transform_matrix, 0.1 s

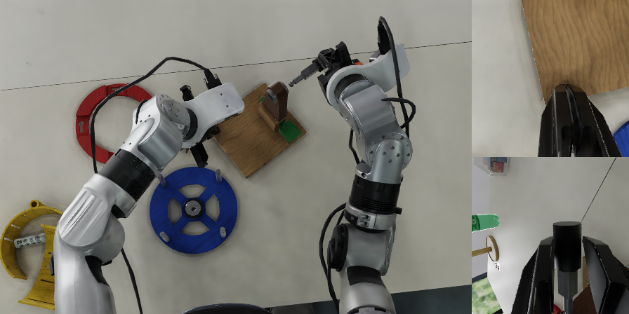R 440 -162 121, 72 13 -68, -61 -36 -71, 20. L 373 8 24, 17 -42 -89, -93 -37 -1, 0. Camera 87 -5 919, 26 -2 -97, -6 -100 0
right matrix: 0.337 -0.609 0.718 0.440 -0.924 -0.359 0.129 -0.162 0.179 -0.707 -0.684 0.121; gripper: 0.020
left matrix: 0.323 -0.930 0.174 0.373 -0.829 -0.367 -0.421 0.008 0.456 -0.008 -0.890 0.024; gripper: 0.000

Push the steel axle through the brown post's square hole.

right matrix: 0.341 -0.607 0.718 0.440 -0.925 -0.355 0.139 -0.160 0.170 -0.711 -0.682 0.119; gripper: 0.000
left matrix: 0.338 -0.927 0.165 0.371 -0.835 -0.376 -0.403 0.012 0.435 -0.001 -0.900 0.015
